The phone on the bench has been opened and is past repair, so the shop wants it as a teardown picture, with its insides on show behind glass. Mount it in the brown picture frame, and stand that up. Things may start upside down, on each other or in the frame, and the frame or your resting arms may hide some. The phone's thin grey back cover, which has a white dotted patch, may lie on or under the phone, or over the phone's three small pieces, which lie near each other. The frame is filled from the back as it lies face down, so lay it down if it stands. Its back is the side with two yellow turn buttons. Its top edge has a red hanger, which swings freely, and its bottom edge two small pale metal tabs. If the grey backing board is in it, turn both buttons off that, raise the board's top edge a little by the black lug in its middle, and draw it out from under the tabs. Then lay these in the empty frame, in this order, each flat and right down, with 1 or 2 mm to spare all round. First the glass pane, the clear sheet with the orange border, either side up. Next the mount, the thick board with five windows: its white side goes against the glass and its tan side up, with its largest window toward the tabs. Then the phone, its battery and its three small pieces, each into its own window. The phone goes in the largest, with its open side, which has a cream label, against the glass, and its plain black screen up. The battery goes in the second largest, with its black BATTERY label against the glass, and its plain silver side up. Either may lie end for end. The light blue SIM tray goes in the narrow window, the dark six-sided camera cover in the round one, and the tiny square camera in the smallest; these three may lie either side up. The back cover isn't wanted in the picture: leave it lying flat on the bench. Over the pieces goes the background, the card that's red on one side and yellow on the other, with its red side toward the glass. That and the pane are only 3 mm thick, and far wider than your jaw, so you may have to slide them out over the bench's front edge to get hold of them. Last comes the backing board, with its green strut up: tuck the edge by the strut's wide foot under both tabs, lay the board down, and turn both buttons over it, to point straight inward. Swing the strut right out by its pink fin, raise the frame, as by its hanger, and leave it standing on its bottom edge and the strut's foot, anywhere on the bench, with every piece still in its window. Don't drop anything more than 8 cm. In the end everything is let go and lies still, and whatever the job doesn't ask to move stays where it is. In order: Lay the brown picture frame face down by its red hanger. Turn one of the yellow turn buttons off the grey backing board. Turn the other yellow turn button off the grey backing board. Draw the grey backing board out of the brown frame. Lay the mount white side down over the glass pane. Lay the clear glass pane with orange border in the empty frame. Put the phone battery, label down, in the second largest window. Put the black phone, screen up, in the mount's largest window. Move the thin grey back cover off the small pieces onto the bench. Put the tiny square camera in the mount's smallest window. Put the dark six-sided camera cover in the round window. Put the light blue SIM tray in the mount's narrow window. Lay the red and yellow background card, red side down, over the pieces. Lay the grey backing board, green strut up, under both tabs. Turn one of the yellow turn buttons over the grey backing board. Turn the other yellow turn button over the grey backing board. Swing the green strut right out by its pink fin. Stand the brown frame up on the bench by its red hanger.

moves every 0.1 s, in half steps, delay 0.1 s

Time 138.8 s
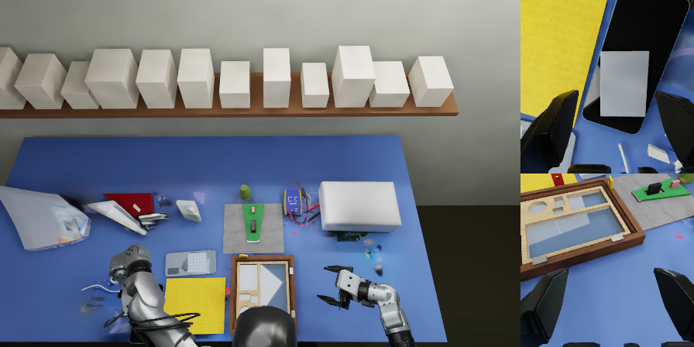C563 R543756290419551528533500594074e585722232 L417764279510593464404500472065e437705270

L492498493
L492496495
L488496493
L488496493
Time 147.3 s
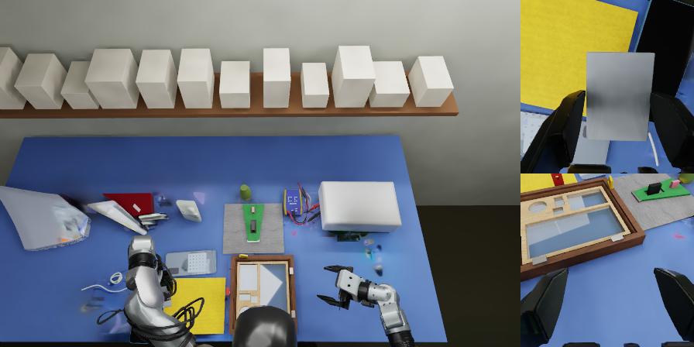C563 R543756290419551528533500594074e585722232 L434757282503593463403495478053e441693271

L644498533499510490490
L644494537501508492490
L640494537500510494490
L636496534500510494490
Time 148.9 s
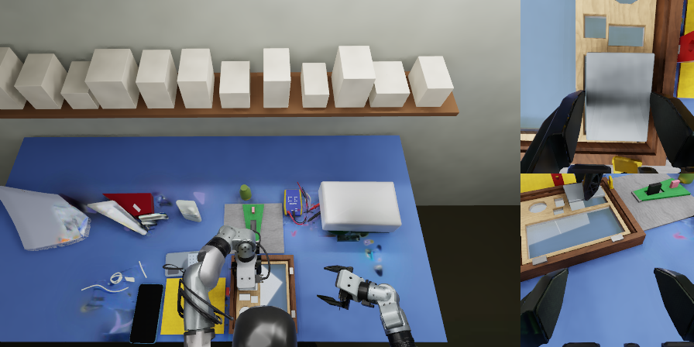C563 R543756290419551528533500594074e585722232 L490769296498592460400496497053e467706285

L510492505
L510492503
L512494501500500494490
L512494501500500494490
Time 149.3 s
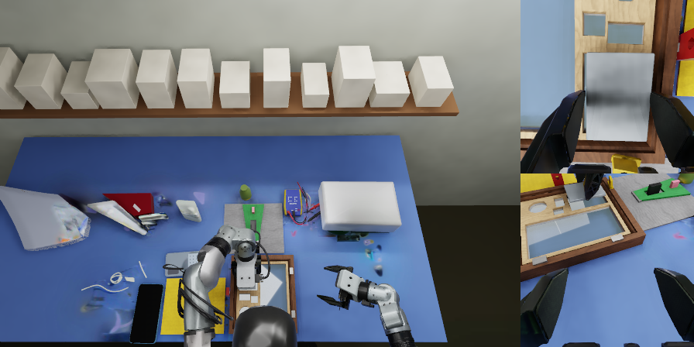C563 R543756290419551528533500594074e585722232 L490769296498592461400497497053e467707285

L512494501
L510492501
L510492501
L510492501
L510492503
L510492503
L510492503
L510492503
L510492503
L510492503
L510492503
L510494503
L506496502
L506496502
L504496502
L504496502
L506504502516502499490
L506512504530502500490
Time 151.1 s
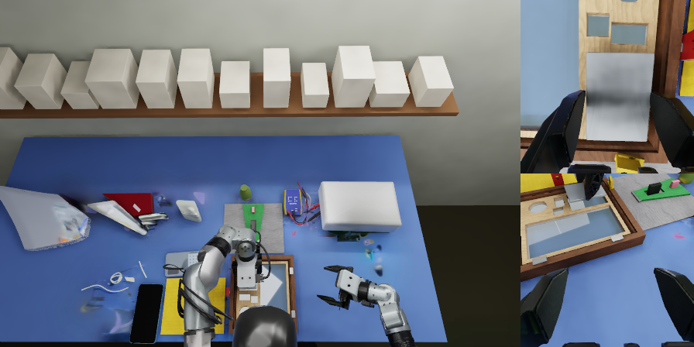C563 R543756290419551528533500594074e585722232 L492768297501593463400499496053e467705285

L498522502526504504490
L496530498512502503490
L500520500
L500510500
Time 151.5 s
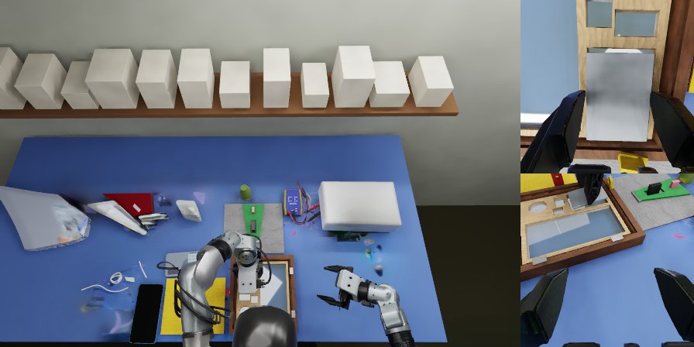C563 R543756290419551528533500594074e585722232 L491772297499596473400498498053e466701285

hold
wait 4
L498502498
hold
hold
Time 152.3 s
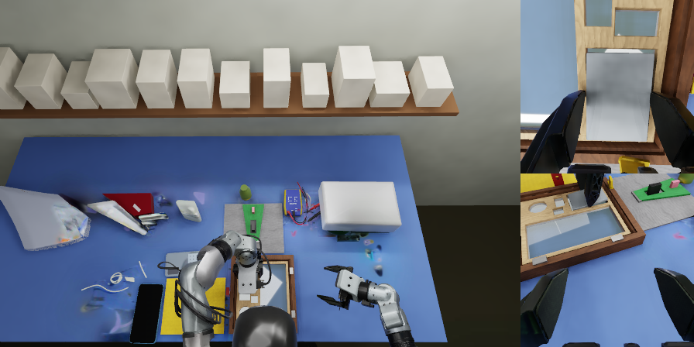C563 R543756290419551528533500594074e585722232 L491772297499596473400498498053e466701285

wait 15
L498502500
hold
hold
hold
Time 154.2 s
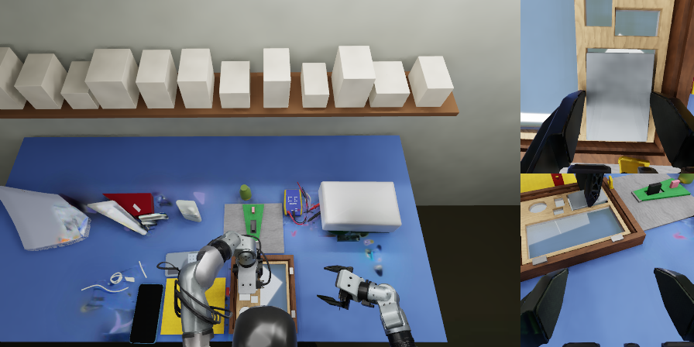C563 R543756290419551528533500594074e585722232 L491772297499596474400499498053e466701285

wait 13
L500498498
L500496498
L500496498
L500498496
hold
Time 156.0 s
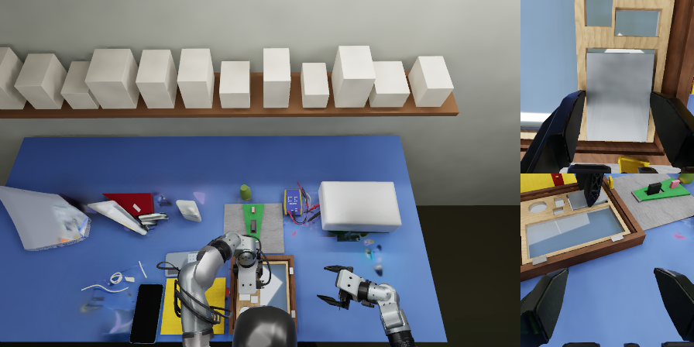C563 R543756290419551528533500594074e585722232 L491772297499597474400498497053e466701285

hold
hold
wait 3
L500496500
L500492500
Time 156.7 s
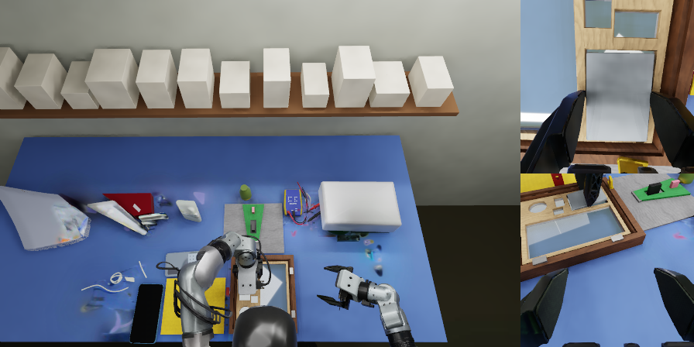C563 R543756290419551528533500594074e585722232 L491772296498596473400498498053e465701285

L502492500
L504494500
L506496500
L506496502
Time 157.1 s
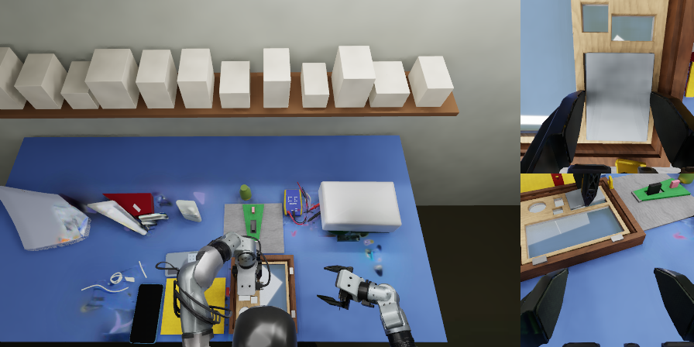C563 R543756290419551528533500594074e585722232 L491771296498596473400497499053e465700285

L506496502
L506496504
L506496504
L506496504
L506496504
L506496504
L504498504
L504498502
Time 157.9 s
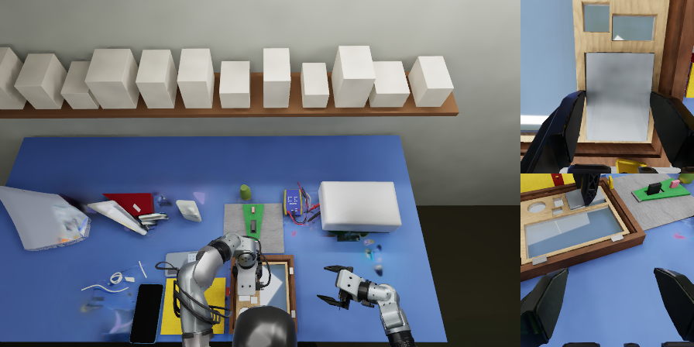C563 R543756290419551528533500594074e585722232 L491771296498596473400497498053e465700284

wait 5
L502500502
L502502502
hold
L502502500500500500514
L502502498498502500510
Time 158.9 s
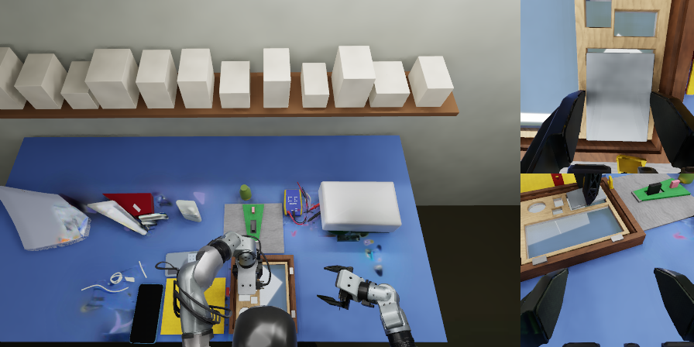C563 R543756290419551528533500594074e585722232 L491771297498596474400498497053e465700284

L500502498498502500508
L500502498
L500504496
L500504496
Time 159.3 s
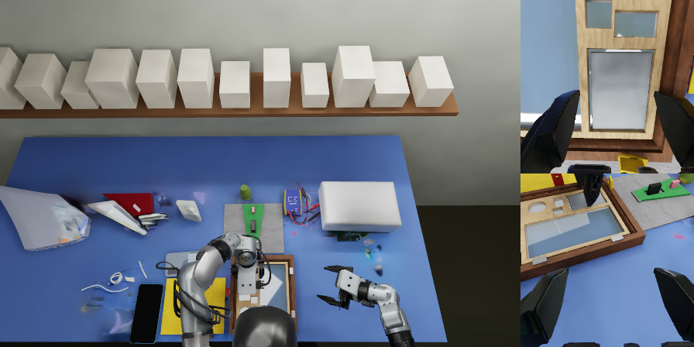C563 R543756290419551528533500594074e585722232 L491771297499596474400498498062e465700284

L500504498
L500504496
L500482498
L500460496
L500442496e479472490
L501440492e477474490
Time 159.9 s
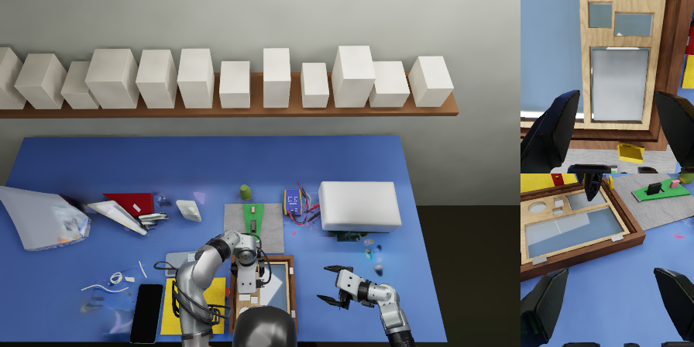C563 R543756290419551528533500594074e585722232 L491765297498597474400498498062e464697284

L502460494
L504482496
L502498496
hold
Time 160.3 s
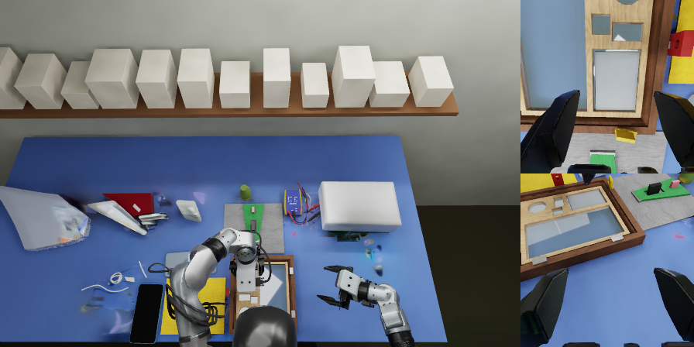C563 R543756290419551528533500594074e585722232 L491760297499596473400498498062e461694282

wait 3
L455496485502500500500
L408492469
L365496456506502502506
L358504445504508504506
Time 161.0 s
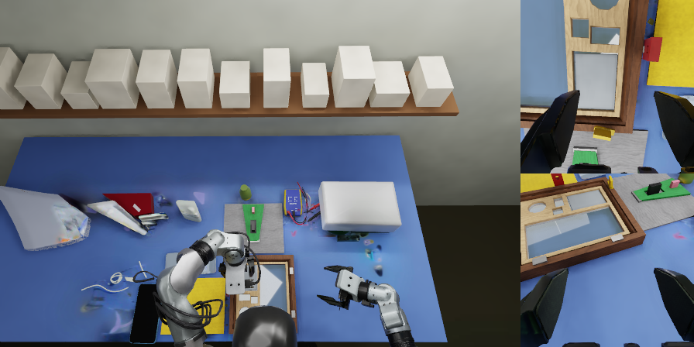C563 R543756290419551528533500594074e585722232 L479758293501597476400500494064e451693277

L354508443504510504507e394518420
L354508443502510504500e406530415
L354506447504510504506
L355502451506512506500
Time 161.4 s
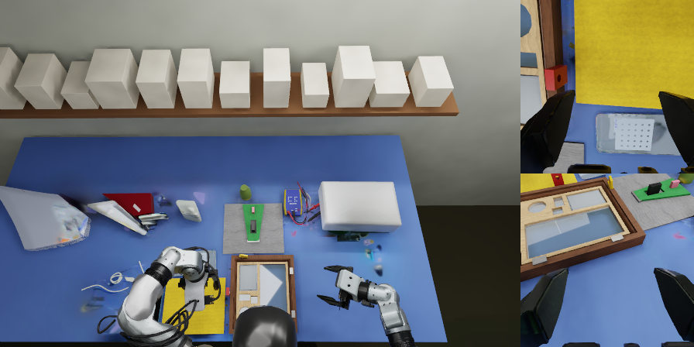C563 R543756290419551528533500594074e585722232 L453758284501598479400500495072e434694262

L349502450504510506506
L348504448502508506500
L347506450501508508506
L347506454503506510500
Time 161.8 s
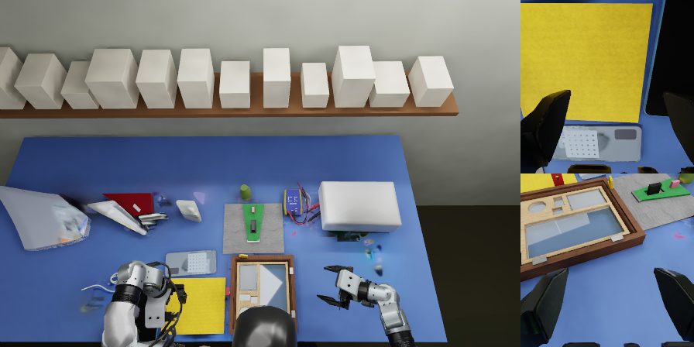C563 R543756290419551528533500594074e585722232 L430759275503598481400503497079e428697251

L386528473503506512500
L419552482501506510500
L461546489498504506500
L480524494
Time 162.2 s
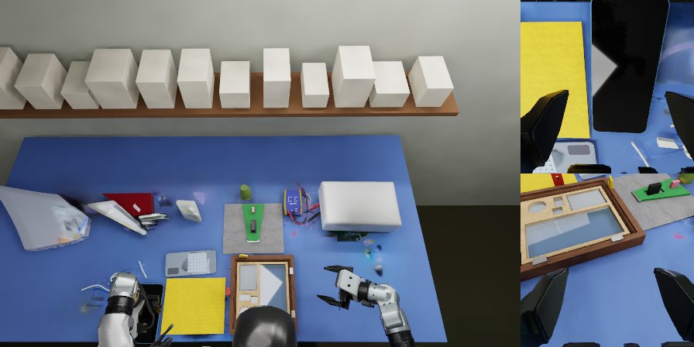C563 R543756290419551528533500594074e585722232 L416765272500599484400500500081e427698247

L488508493
L493506491
L493506489
L493504489
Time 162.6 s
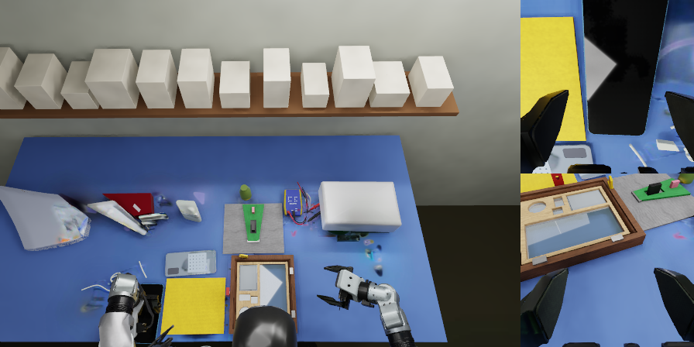C563 R543756290419551528533500594074e585722232 L416766273499599484400499500081e427699248

L493504489
L493504489
L493504489
L493504489
L493504489
L493504489
L493504489
L493504489
L493504491
L493504491
L493504491
L495504492
L494504494
L496502496
L496502496
L496502496
L496502496
L490520493499500488500
L487538493498500474500
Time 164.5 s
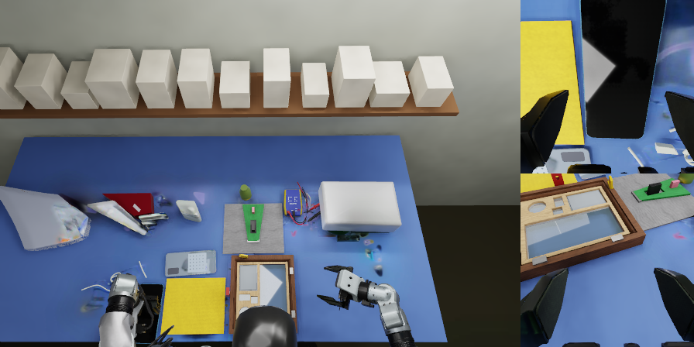C563 R543756290419551528533500594074e585722232 L416767272501599484400501500081e427699249

L484544495500500480500
L486538499501502492500
L492522497
L498510498
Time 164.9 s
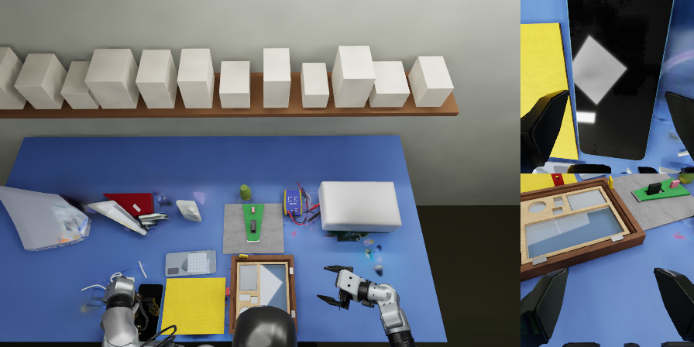C563 R543756290419551528533500594074e585722232 L414773272510598483401510501081e427701251

L496502496
L496502494
L496502494
L496502494
L496502494
L496500494
L496500494
L496500494
L496502494
L496502494
L498500496
L498500496
L498500496
L502502494
L506502494
L511502493
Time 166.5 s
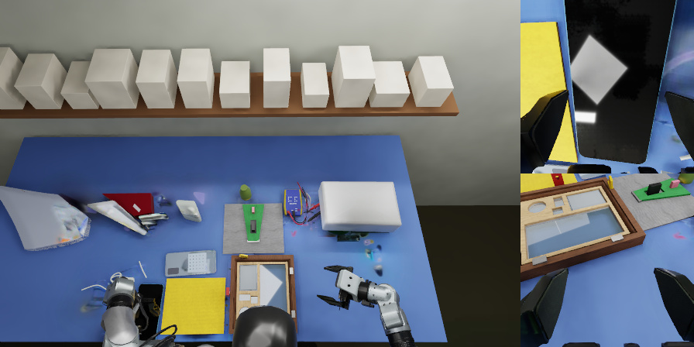C563 R543756290419551528533500594074e585722232 L414774271510598483400510501081e427702251

L512500495
L508500497
L506500498
L504502498500498506500
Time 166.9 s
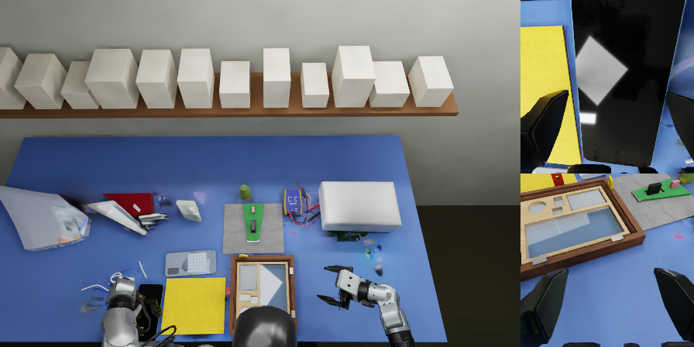C563 R543756290419551528533500594074e585722232 L415774271509598483400509501082e427701251

L504504498499498512500
L504506498501498516500
L504506498501500518500
L504504498501500512500
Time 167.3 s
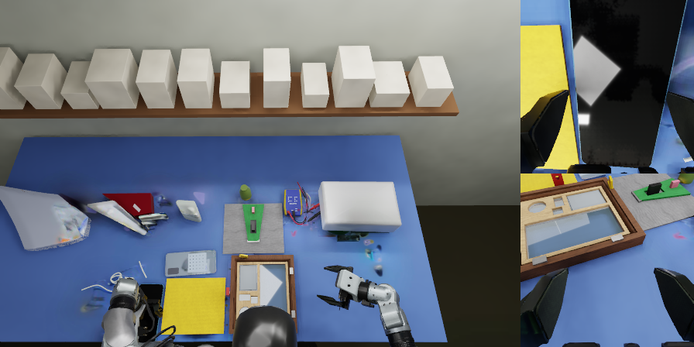C563 R543756290419551528533500594074e585722232 L416775271500599483400500500082e427701250

L504502500
hold
hold
hold
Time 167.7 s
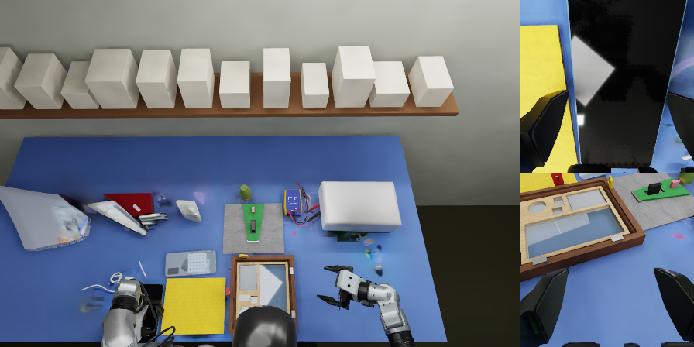C563 R543756290419551528533500594074e585722232 L416775271497599483400497501082e427701250

hold
L502500500500500498460
L502500500498500498460
L500500500500500500460
L500500500500500500460
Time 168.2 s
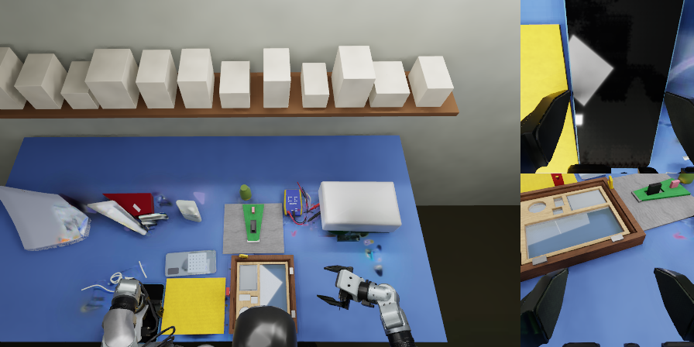C563 R543756290419551528533500594074e585722232 L416775271498599483400498500078e427701250

L500500498500500500460
hold
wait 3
L500476524
L498452550
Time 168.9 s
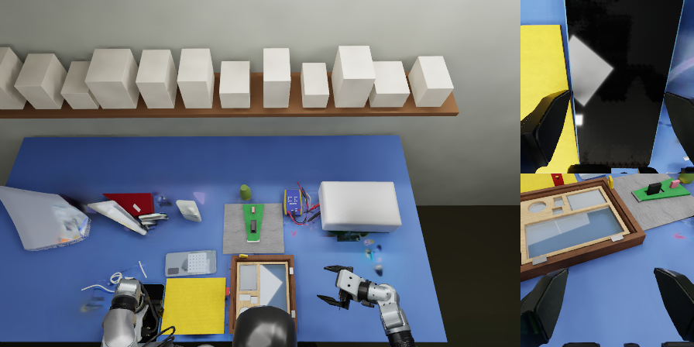C563 R543756290419551528533500594074e585722232 L417774271499599483400499500078e427700251

L494434546
L490430521
L496432478
L502434454
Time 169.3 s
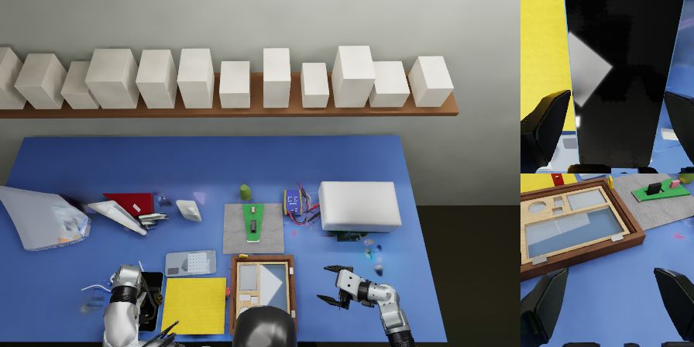C563 R543756290419551528533500594074e585722232 L416762278499599485400499500078e428699251

L537454457
L570472481496504504490
L612490499492504497490
L633502490486498495490
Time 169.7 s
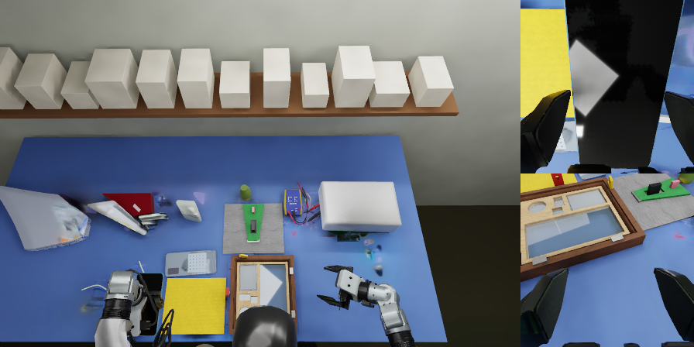C563 R543756290419551528533500594074e585722232 L426754277497600492400497501078e427696246

L634514478478494496490
L648500509492496495490
L641498515496498498490
L639500517
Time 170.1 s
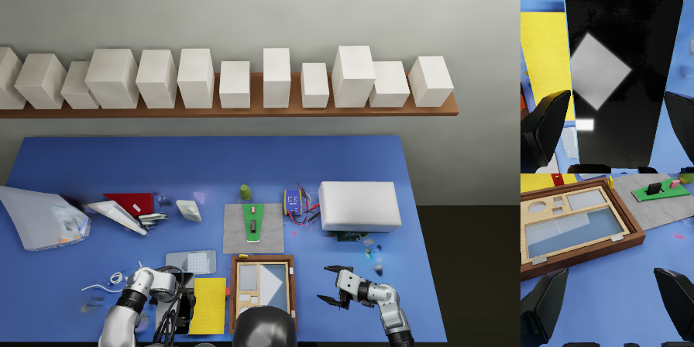C563 R543756290419551528533500594074e585722232 L448756276498599484400497499078e430693253

L637498517e539488573
L639498523500496498490e548496580
L644492527502494494490
L646486533506498496490
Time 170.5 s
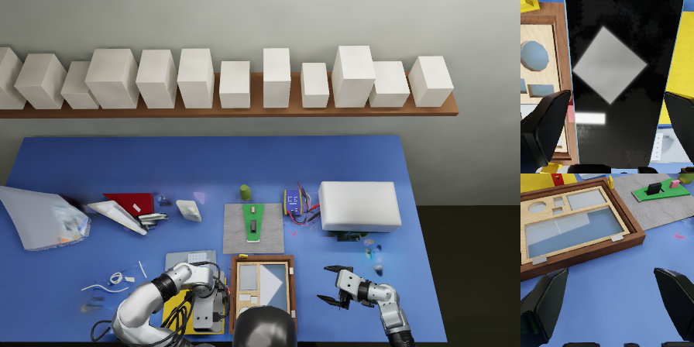C563 R543756290419551528533500594074e585722232 L471757279497598481400496499078e439690266

L641490525502494496490
L637494523502494496490e593512565
L638494529502492496490e594524555
L638490529502494494490
